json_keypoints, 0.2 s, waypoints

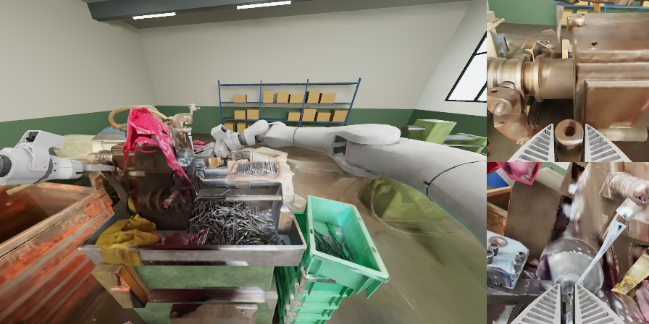R 671 255 93, 17 91 -38, 91 0 42, 12. L 528 574 95, 86 0 -51, 0 -100 0, 30. Base. Camera 57 24 360, 89 1 -45, 1 -100 0
{"right": {"points": [650.0, 146.4, 138.3, 656.4, 255.4, 85.8, 685.6, 255.4, 99.3]}, "left": {"points": [424.8, 574.3, 156.1, 528.1, 549.2, 95.2, 528.2, 598.8, 95.1]}, "base": [0.0, 0.0, 0.000]}

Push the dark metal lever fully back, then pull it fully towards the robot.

{"right": {"points": [650.2, 146.4, 138.0, 656.2, 255.4, 85.5, 686.0, 255.4, 99.2]}, "left": {"points": [418.2, 575.2, 153.0, 523.3, 565.5, 94.9, 523.2, 585.5, 94.9]}}
